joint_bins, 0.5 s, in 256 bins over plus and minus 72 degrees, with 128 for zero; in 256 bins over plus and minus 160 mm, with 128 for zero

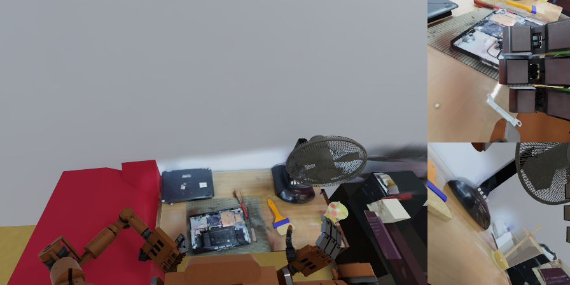R joints 99 -83 -139 -57 -113 129 151, 322 -430 129, 93 0 -36, 2 100 5, 114, tips -129 -30 147, -226 -162 112, -204 -195 108, -177 -221 95. L joints -125 -50 -33 78 -129 -98 -33, 286 220 49, 57 -17 -81, -1 -98 19, 10, tips -136 67 121, -117 89 117, -82 103 112, -60 128 102. Camera -61 17 1226, 67 -3 -74, -6 -100 -1

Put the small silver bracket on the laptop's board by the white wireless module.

128 128 128 128 128 128 128 255 128 128 128 128 128 128 128 128 128 128 128 128 126 127 127 128 127 130 123 19 128 128 128 128 128 128 128 128 128 128 128 128
